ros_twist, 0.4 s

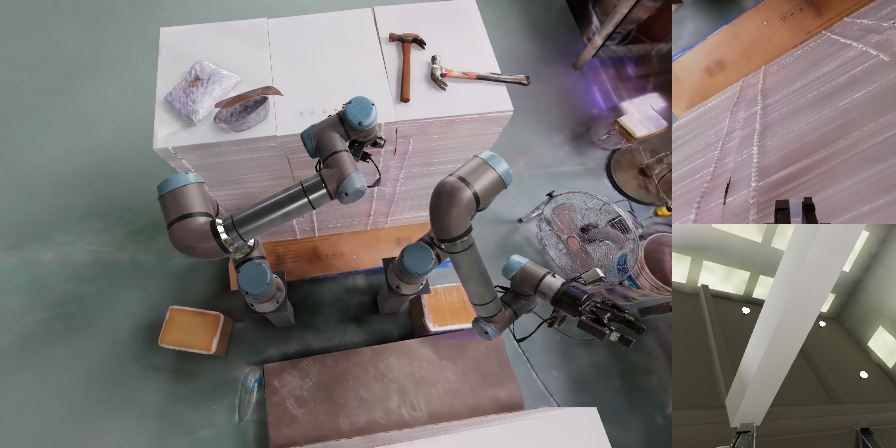R -333 -644 1205, -72 -50 47, 35 -86 -38, 62. L 333 -132 1098, 35 -15 -92, 50 87 4, 10. Camera -340 44 2097, 38 -5 -92, -12 -99 0

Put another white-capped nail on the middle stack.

right_twist: {linear: {x: 0.000, y: 0.000, z: 0.000}, angular: {x: 0.00, y: 0.00, z: 0.00}}
right_gripper: {position: 0.062}
left_twist: {linear: {x: 0.199, y: -0.005, z: 0.036}, angular: {x: -0.04, y: 0.01, z: -0.01}}
left_gripper: {position: 0.000}
